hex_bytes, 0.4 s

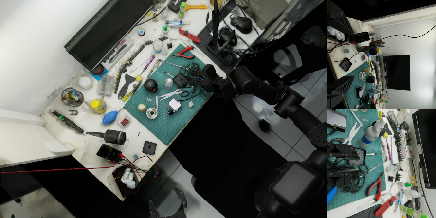R 142 1365 310, -58 73 37, 66 16 73, 28. L -16 1223 -228, -53 27 80, 84 3 55, 108. Camera 1434, 0 99 10, 100 0 0

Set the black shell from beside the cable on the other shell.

8257D38857D77F485BBD3800800800800800800000
